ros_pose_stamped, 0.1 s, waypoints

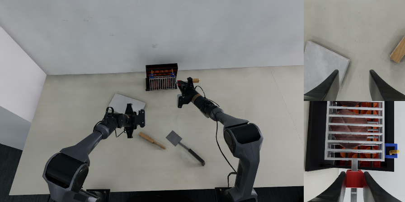R 549 -120 120, 84 45 -31, 34 2 94, 20. L 354 124 87, 33 -27 -91, -94 -1 -34, 35. Camera 33 26 915, 46 1 -89, -1 -100 -2
right_pose: {position: {x: 0.5486, y: -0.1204, z: 0.1203}, orientation: {x: 0.465, y: 0.663, z: 0.524, w: 0.263}}
right_gripper: {position: 0.0197}
left_pose: {position: {x: 0.3539, y: 0.1236, z: 0.0874}, orientation: {x: -0.677, y: 0.704, z: -0.216, w: 0.024}}
left_gripper: {position: 0.0352}

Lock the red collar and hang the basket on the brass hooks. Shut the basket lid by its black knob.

right_pose: {position: {x: 0.5623, y: -0.1214, z: 0.1180}, orientation: {x: 0.429, y: 0.640, z: 0.559, w: 0.305}}
right_gripper: {position: 0.0000}
left_pose: {position: {x: 0.3539, y: 0.1234, z: 0.0878}, orientation: {x: -0.679, y: 0.703, z: -0.213, w: 0.023}}
left_gripper: {position: 0.0353}
